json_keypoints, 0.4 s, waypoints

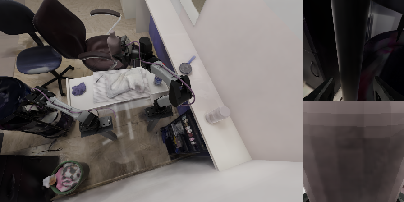R 309 -1 347, 40 91 -8, 92 -40 -1, 65. L 213 737 -110, -44 87 -23, 89 46 1, 42. Camera -249 3 899, 35 -21 -91, -26 -96 12
{"right": {"points": [261.2, -110.7, 356.7, 270.1, 16.0, 346.9, 348.3, -18.3, 346.4]}, "left": {"points": [265.8, 633.4, -82.5, 240.2, 751.6, -109.7, 185.2, 723.3, -110.6]}}

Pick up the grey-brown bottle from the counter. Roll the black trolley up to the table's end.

{"right": {"points": [261.1, -110.7, 356.5, 274.6, 14.0, 346.7, 343.8, -16.4, 346.2]}, "left": {"points": [257.6, 636.0, -88.2, 235.5, 754.5, -117.1, 179.1, 727.8, -116.1]}}
